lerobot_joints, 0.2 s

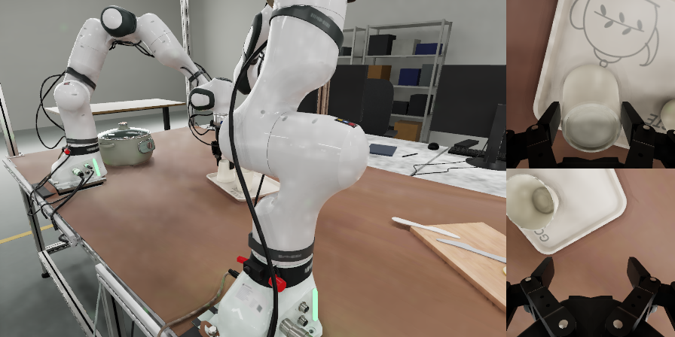R joints 6 14 38 -123 -11 133 5, 405 -141 159, -1 -1 -100, 72 -69 0, 88. L joints -26 27 -22 -119 16 143 -64, 403 101 66, 0 -1 -100, 11 -99 1, 66. Camera -379 -819 469, 68 66 -33, 70 -72 0
{"right_j1.pos": 5.8, "right_j2.pos": 13.6, "right_j3.pos": 38.1, "right_j4.pos": -123.0, "right_j5.pos": -11.2, "right_j6.pos": 133.0, "right_j7.pos": 5.0, "right_grip.pos": 100, "left_j1.pos": -25.7, "left_j2.pos": 27.0, "left_j3.pos": -22.0, "left_j4.pos": -119.1, "left_j5.pos": 16.4, "left_j6.pos": 143.3, "left_j7.pos": -64.4, "left_grip.pos": 75}

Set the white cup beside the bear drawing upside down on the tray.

{"right_j1.pos": 5.8, "right_j2.pos": 13.6, "right_j3.pos": 38.1, "right_j4.pos": -123.0, "right_j5.pos": -11.2, "right_j6.pos": 133.0, "right_j7.pos": 5.0, "right_grip.pos": 100, "left_j1.pos": -25.5, "left_j2.pos": 26.4, "left_j3.pos": -22.1, "left_j4.pos": -120.0, "left_j5.pos": 16.2, "left_j6.pos": 143.5, "left_j7.pos": -64.2, "left_grip.pos": 86}
